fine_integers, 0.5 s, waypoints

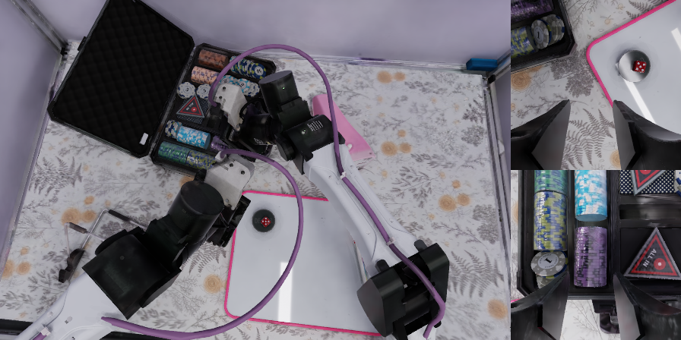R 482 70 101, 17 77 -61, 97 -23 -1, 43. L 324 71 158, 59 -34 -73, -49 -87 0, 39. Camera 222 3 759, 28 2 -96, 7 -100 0
48197,7016,10069,-18906,-14902,-9179,4323,32427,7068,15820,26654,-7010,10531,3889

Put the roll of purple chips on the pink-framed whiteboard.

48428,9304,6864,-18938,-14768,-9402,4276,32427,7068,15820,26654,-7010,10531,3976
